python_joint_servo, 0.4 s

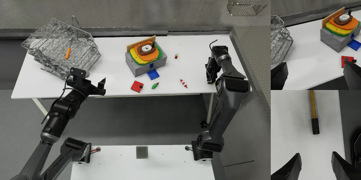R joints -11 116 -89 -9 65 89, 393 -409 83, 1 -16 -99, -99 13 -3, 43. L joints -18 45 -41 0 29 0, 252 207 293, 84 -27 -46, -32 -95 -2, 84. Camera -141 47 895, 49 -2 -87, -3 -100 1
right.servo_j([-0.186, 2.017, -1.549, -0.153, 1.143, 1.558])
right.gripper.move(0.043)
left.servo_j([-0.313, 0.778, -0.719, -0.005, 0.513, 0.004])
left.gripper.move(0.084)

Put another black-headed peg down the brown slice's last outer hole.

right.servo_j([-0.174, 2.055, -1.531, -0.295, 1.100, 1.578])
right.gripper.move(0.044)
